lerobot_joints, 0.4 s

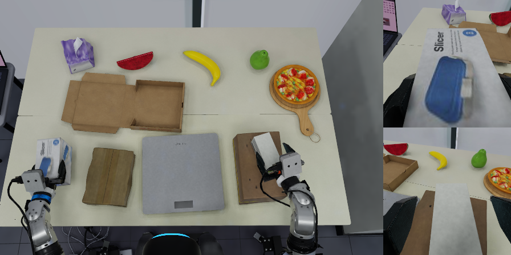R joints -9 -54 -35 -18 53 52 23, 322 -275 192, 92 26 -28, 27 -96 -1, 81. L joints -2 58 34 6 -46 35 -23, 326 386 128, 95 3 -31, 5 -100 3, 71. Camera 65 -31 1081, 36 -2 -93, -4 -100 0
{"right_j1.pos": -9.0, "right_j2.pos": -54.4, "right_j3.pos": -35.2, "right_j4.pos": -18.2, "right_j5.pos": 52.6, "right_j6.pos": 52.2, "right_j7.pos": 23.3, "right_grip.pos": 99, "left_j1.pos": -2.0, "left_j2.pos": 58.3, "left_j3.pos": 34.1, "left_j4.pos": 5.8, "left_j5.pos": -46.0, "left_j6.pos": 34.8, "left_j7.pos": -22.6, "left_grip.pos": 87}

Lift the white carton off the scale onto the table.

{"right_j1.pos": -9.0, "right_j2.pos": -54.4, "right_j3.pos": -35.2, "right_j4.pos": -18.2, "right_j5.pos": 52.6, "right_j6.pos": 52.2, "right_j7.pos": 23.3, "right_grip.pos": 99, "left_j1.pos": -3.9, "left_j2.pos": 56.8, "left_j3.pos": 31.6, "left_j4.pos": 21.7, "left_j5.pos": -39.5, "left_j6.pos": 20.8, "left_j7.pos": -30.9, "left_grip.pos": 73}
